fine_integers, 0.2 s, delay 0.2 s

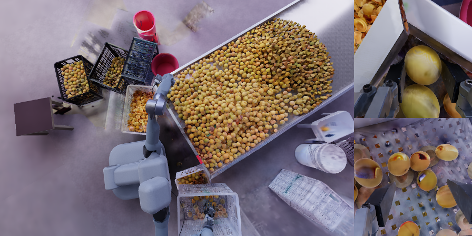R 393 -397 -26, 34 33 -88, 89 -43 18, 66. L 127 790 18, -28 20 -94, 58 81 0, 39. Camera 197 291 1417, 3 11 -99, 98 -18 1
39303,-39700,-2571,-24737,-16253,-7266,6568,12676,78972,1766,-8611,-26710,-1509,3912

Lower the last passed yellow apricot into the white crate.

39300,-39665,3984,-23655,-16517,-8151,6068,12854,79034,5183,-8625,-26741,-1548,3416
